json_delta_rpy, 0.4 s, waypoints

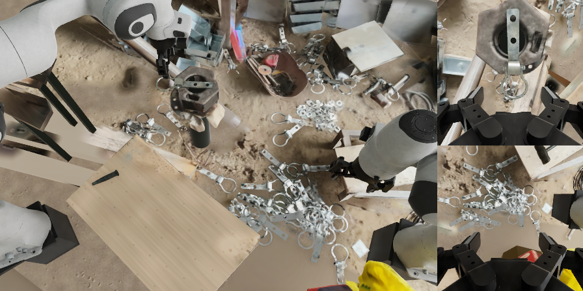R 119 -352 504, 2 0 -100, -35 -94 -1, 85. L 487 182 509, 0 0 -100, -100 4 0, 85. Camera -164 -17 1311, 42 3 -91, 5 -100 -1

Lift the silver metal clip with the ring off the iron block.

{"left": {"position": {"x": 7.4, "y": -5.7, "z": -0.8}, "rotation": {"roll": 0.1, "pitch": 0.1, "yaw": 0.2}}}
